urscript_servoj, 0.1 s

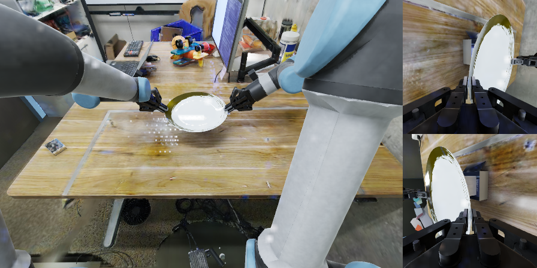R joints -196 -63 100 -109 -42 -23, 614 -91 133, 0 77 -64, 0 -64 -77, 6. L joints -181 -60 100 -131 -140 -1, 615 183 135, 0 -77 -64, 0 -64 77, 5. Camera -4 30 628, 69 -1 -72, -1 -100 -1
servoj([-3.4129, -1.1012, 1.7473, -1.9045, -0.7379, -0.4083]) # right
rq_move(237) # right
servoj([-3.1612, -1.0455, 1.7446, -2.2873, -2.4431, -0.0247]) # left
rq_move(239) # left

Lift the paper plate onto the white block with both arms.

servoj([-3.4286, -1.0333, 1.6501, -1.8601, -0.7445, -0.4287]) # right
rq_move(254) # right
servoj([-3.1890, -0.9786, 1.6652, -2.3049, -2.4451, -0.0673]) # left
rq_move(255) # left
